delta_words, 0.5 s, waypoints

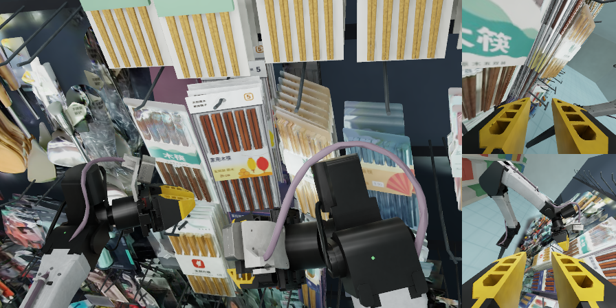R -89 517 362, -91 35 23, 1 -53 85, 35. L -193 612 557, 97 12 22, 25 -43 -87, 29. Camera 1743, -12 67 73, 98 18 0

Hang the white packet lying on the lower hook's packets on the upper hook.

R right 0 open 1 L left 14 up 12 near 8 tipaway 8 tipleft 4 open 1
